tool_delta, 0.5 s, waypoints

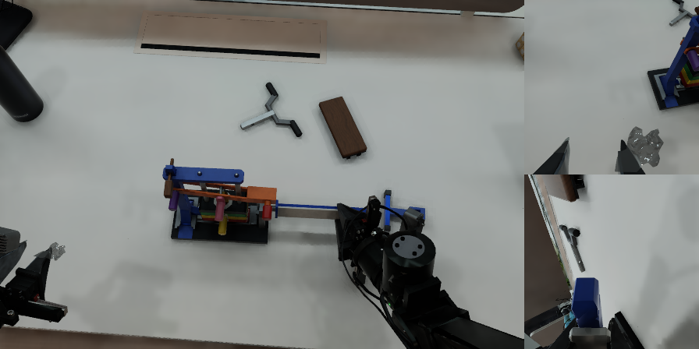R 129 709 261, -36 46 81, -3 87 -50, 20. L -279 556 152, 18 58 80, 97 0 -23, 32. Camera 765, 0 91 42, 100 0 0

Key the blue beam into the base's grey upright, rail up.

R489500505500500500480 L500500500500500500501
